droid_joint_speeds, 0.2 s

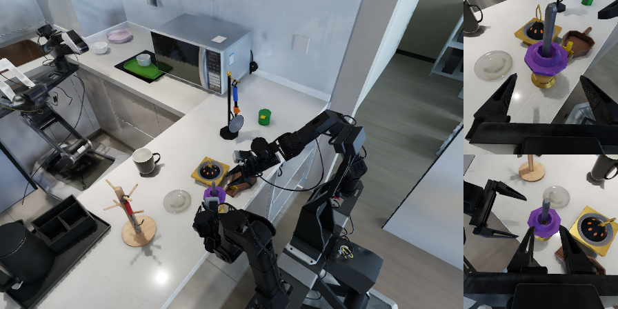R joints 53 120 -85 -4 -7 3, 338 99 180, 58 61 -54, 72 -69 0, 37. L joints -5 106 -18 -63 -42 18, 336 193 112, 59 -72 -36, -77 -64 1, 100. Camera -49 611 996, 41 -55 -73, -80 -60 1

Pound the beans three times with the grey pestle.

done
